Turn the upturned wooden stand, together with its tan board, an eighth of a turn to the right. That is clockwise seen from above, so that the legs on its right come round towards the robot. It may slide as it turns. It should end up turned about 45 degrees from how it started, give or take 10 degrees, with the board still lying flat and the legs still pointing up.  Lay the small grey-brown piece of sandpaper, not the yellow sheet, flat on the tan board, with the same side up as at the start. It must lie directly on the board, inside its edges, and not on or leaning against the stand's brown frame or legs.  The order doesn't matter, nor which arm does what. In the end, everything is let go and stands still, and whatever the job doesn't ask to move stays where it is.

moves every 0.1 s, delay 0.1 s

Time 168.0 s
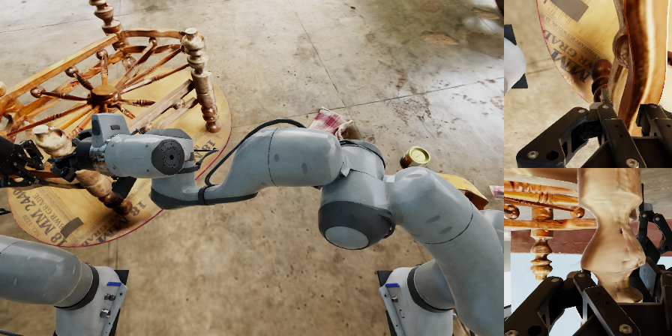C559 R379637342409533526472499404052e545617306 L357664339525597502503497600024e355592218

R494471506502501505490 L491488504
R500500500500500500490 L500500500500500500490
R500500500 L500500500
R501500500
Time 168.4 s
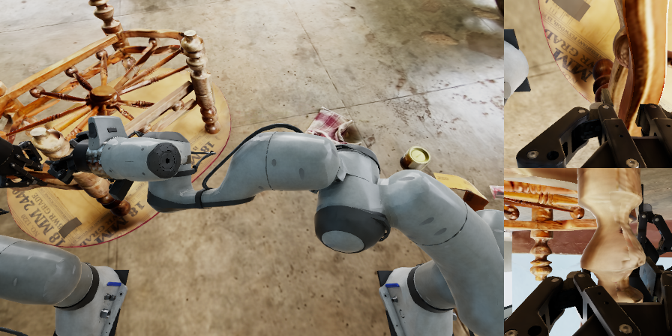C559 R378638341410534526472500404052e544619305 L356665339525597501504498600023e354591219

R506500500
R506500500
R506500500
R506500500e504489500
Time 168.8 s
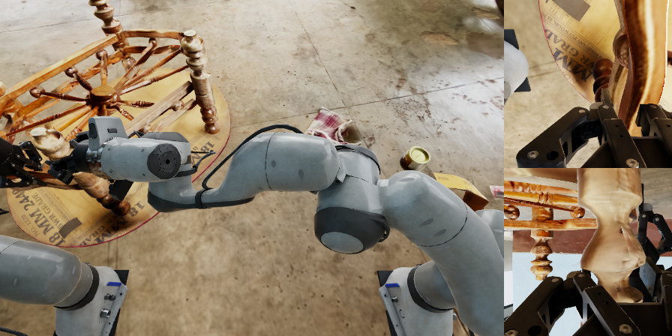C559 R378638341409533527472500404052e544619305 L356665339525597501504498600023e354591219

R506500500
R506500500
R506500500e504490501
R506500500e504490501
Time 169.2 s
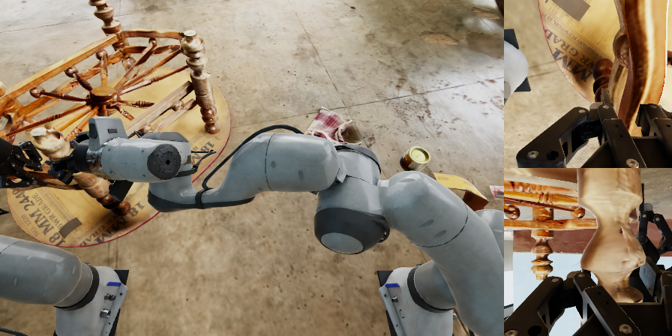C559 R378638341409533527471500404052e544619305 L356665339525597501504498600023e354591219

R506500500e504490501
R506500500
R506500500e504490501
R506500500
